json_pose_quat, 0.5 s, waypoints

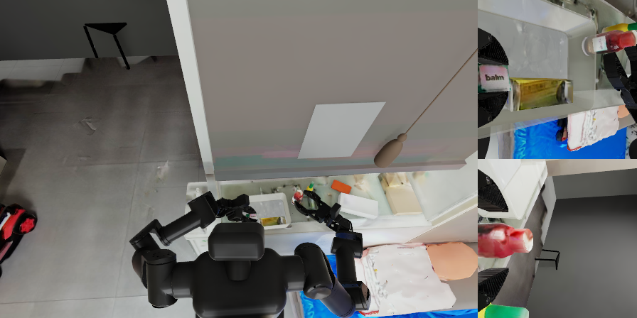R 415 -332 78, 72 68 -11, 69 -72 0, 71. L 334 -89 51, 1 -70 -71, -100 -4 2, 33. Camera -130 4 1331, 53 -3 -85, -5 -100 0
{"right": {"position": [0.415, -0.332, 0.078], "rotation": [0.246, -0.692, -0.277, -0.619], "gripper": 0.071}, "left": {"position": [0.334, -0.089, 0.051], "rotation": [0.272, 0.670, -0.637, 0.267], "gripper": 0.033}}

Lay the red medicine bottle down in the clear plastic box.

{"right": {"position": [0.423, -0.325, 0.069], "rotation": [0.245, -0.693, -0.274, -0.620], "gripper": 0.031}, "left": {"position": [0.332, -0.100, 0.028], "rotation": [0.273, 0.671, -0.637, 0.265], "gripper": 0.019}}
